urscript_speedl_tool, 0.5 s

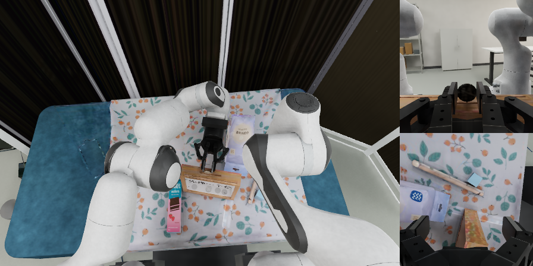R 216 772 293, 1 100 -4, 6 -4 -100, 85. L 20 844 305, -17 0 -99, -99 0 17, 23. Camera 1080, -1 89 46, 100 1 0

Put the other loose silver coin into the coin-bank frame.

speedl(in_tool([0.000, 0.000, 0.000, 0.00, 0.00, 0.00]), a=5) # right
rq_move(0) # right
speedl(in_tool([-0.008, -0.001, 0.001, 0.00, -0.01, 0.00]), a=5) # left
rq_move(254) # left
